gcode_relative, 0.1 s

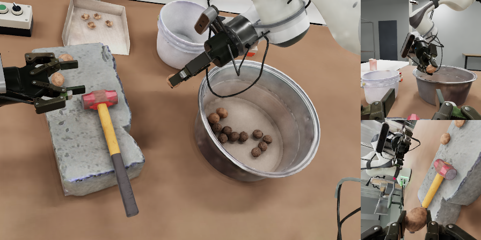R 456 -193 230, -46 80 -40, 49 -14 -86, 34. L 444 27 239, 24 -97 1, -97 -24 2, 66. Camera -18 11 847, 49 -28 -83, -12 -96 25

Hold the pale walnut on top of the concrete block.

T1 G91 G1 X0.6 Y14.0 Z1.3 A1.3 B2.3 C-2.0 S0.1
T2 G91 G1 X0.3 Y-0.2 Z0.1 A0.0 B0.0 C0.0 S65.6
